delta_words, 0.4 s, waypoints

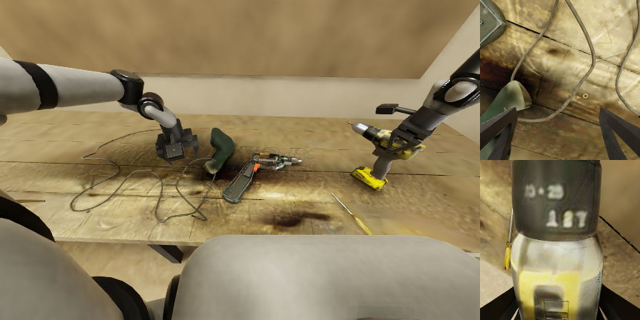R 494 325 376, -8 100 4, 79 4 61, 47. L -190 382 375, 6 99 -10, -95 3 -32, 80. Base. Camera 543, 1 72 69, 100 -1 0

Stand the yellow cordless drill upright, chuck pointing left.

R left 5 down 3 away 31 ccw 25 close 45 L right 0 tipaway 0 open 1
